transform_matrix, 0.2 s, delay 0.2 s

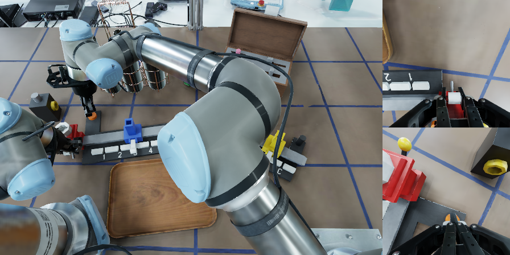R 487 376 34, -13 22 -97, 86 51 0, 0. L 334 389 46, 26 4 -97, -17 99 0, 27. Camera 4 6 702, 54 1 -84, 1 -100 -1
right matrix: -0.490 0.862 -0.134 0.487 0.833 0.507 0.222 0.376 0.259 -0.003 -0.966 0.034; gripper: 0.000
left matrix: -0.952 -0.168 0.256 0.334 -0.163 0.986 0.039 0.389 -0.259 -0.005 -0.966 0.046; gripper: 0.027

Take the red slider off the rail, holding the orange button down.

right matrix: -0.488 0.862 -0.135 0.487 0.833 0.506 0.222 0.376 0.260 -0.004 -0.966 0.034
left matrix: -0.952 -0.169 0.256 0.328 -0.164 0.986 0.042 0.421 -0.259 -0.002 -0.966 0.045; gripper: 0.000
